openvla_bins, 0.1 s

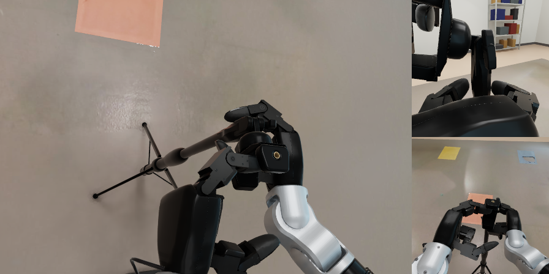R 27 -9 486, -91 -39 -16, 34 -90 29, 32, tips -11 63 120, -15 103 118, -46 42 50. L 66 72 389, 93 -13 34, -14 -99 1, 70, tips 23 42 119, 27 126 121, 51 44 51. Camera 1270, 32 -16 -93

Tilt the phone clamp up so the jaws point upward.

128 128 128 128 128 128 76 128 128 128 128 128 128 128 128 128 130 122 124 122 127 126 193 128 128 128 128 128 128 128 128 128
